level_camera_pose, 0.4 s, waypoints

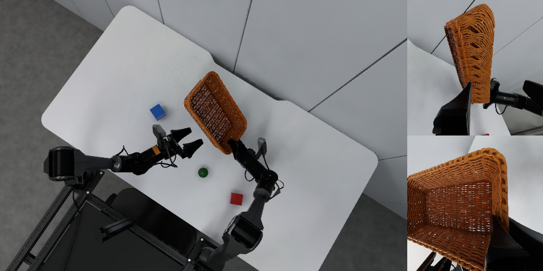R 109 1293 181, -52 52 67, 22 84 -49, 11. L -39 1161 187, 86 14 49, 41 -75 -52, 99. Camera 1432, 0 99 16, 100 0 0
R527823295448552567522584451011 L490790297586514549541425448099

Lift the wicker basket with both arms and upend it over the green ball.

R526822292449547572510586450000 L493792298585513551543427447100
